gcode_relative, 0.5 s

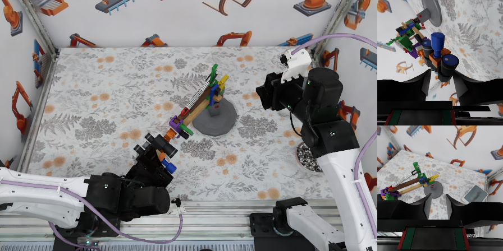R 298 -219 333, 88 36 -30, 38 -93 -1, 40. L 145 106 201, 78 -32 -55, -33 54 -77, 59. Camera -177 -3 948, 50 -1 -87, 0 -100 1

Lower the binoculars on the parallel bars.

T1 G91 G1 X0.0 Y0.0 Z0.0 A0.0 B0.0 C0.0 S40.1
T2 G91 G1 X0.9 Y0.2 Z0.3 A-0.1 B0.2 C0.1 S60.1
